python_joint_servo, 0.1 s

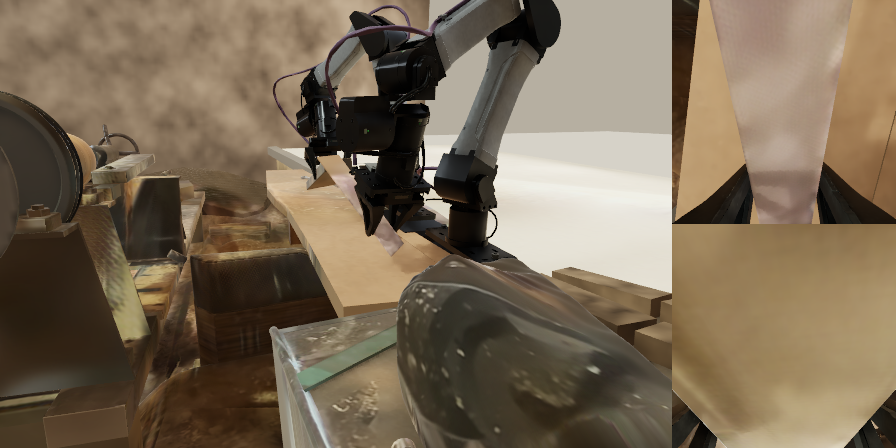R joints -58 100 66 -80 -15 34, 148 -300 108, 2 46 -89, -100 8 2, 75. L joints 20 64 33 -61 19 99, 150 142 81, 9 -30 -95, -98 -19 -3, 37. Camera 356 782 263, -19 -95 -25, -98 20 -1
right.servo_j([-1.012, 1.742, 1.159, -1.392, -0.262, 0.591])
right.gripper.move(0.075)
left.servo_j([0.351, 1.112, 0.579, -1.059, 0.325, 1.735])
left.gripper.move(0.037)

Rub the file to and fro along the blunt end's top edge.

right.gripper.move(0.034)
left.servo_j([0.488, 1.179, 0.634, -1.083, 0.183, 1.892])
left.gripper.move(0.026)
